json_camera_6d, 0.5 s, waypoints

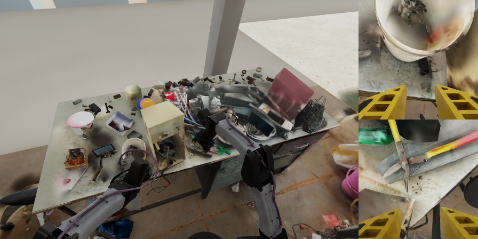R 107 151 902, -28 63 73, 67 67 -32, 43. L -190 249 810, -9 -2 100, 84 -55 6, 32. Camera 856, 2 -67 -74
{"right": {"position": [0.107, 0.151, 0.902], "rotation": [0.687, -0.403, 0.605, 0.672, 0.668, -0.319], "gripper": 0.043}, "left": {"position": [-0.190, 0.249, 0.810], "rotation": [-0.541, -0.838, -0.069, 0.836, -0.545, 0.063], "gripper": 0.032}}

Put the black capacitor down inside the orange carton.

{"right": {"position": [0.088, 0.167, 0.919], "rotation": [0.695, -0.374, 0.614, 0.661, 0.668, -0.342], "gripper": 0.042}, "left": {"position": [-0.187, 0.247, 0.837], "rotation": [-0.620, -0.770, -0.154, 0.771, -0.633, 0.061], "gripper": 0.030}}
